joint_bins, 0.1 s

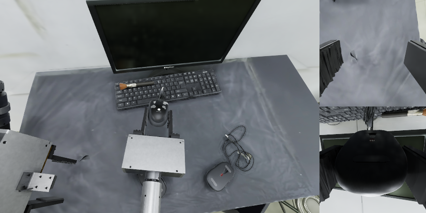R joints 4 66 17 -68 -9 17 -99, 609 75 140, 63 75 -21, -76 65 2, 61. L joints -8 90 -45 -102 -52 124 -56, 327 68 159, 18 -17 -97, -68 -74 0, 72. Camera 503 -50 555, 28 32 -91, 81 -59 4

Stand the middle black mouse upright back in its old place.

134 126 116 135 139 122 129 202 128 128 128 128 128 128 128 255
